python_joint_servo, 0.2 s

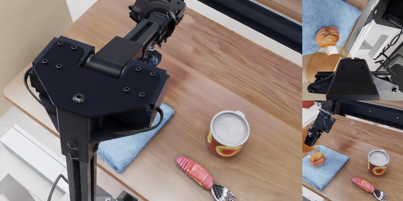R joints 12 10 19 22 94 77, 204 113 115, -65 28 -71, -75 -39 54, 6. Camera -21 -113 619, 42 27 -87, 54 -84 0
arm.servo_j([0.214, 0.181, 0.325, 0.391, 1.640, 1.344])
arm.gripper.move(0.006)

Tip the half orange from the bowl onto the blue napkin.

arm.servo_j([0.320, 0.142, 0.227, 0.164, 1.576, 1.536])
arm.gripper.move(0.000)
